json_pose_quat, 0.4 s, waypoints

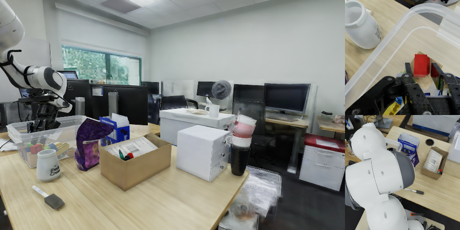R 370 246 98, -45 -42 -79, -55 82 -12, 34. Camera 138 -597 360, 81 56 -19, 57 -82 3
{"arm": {"position": [0.370, 0.246, 0.098], "rotation": [0.288, 0.258, -0.910, 0.147], "gripper": 0.034}}

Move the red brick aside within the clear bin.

{"arm": {"position": [0.360, 0.242, 0.082], "rotation": [0.278, 0.257, -0.915, 0.137]}}
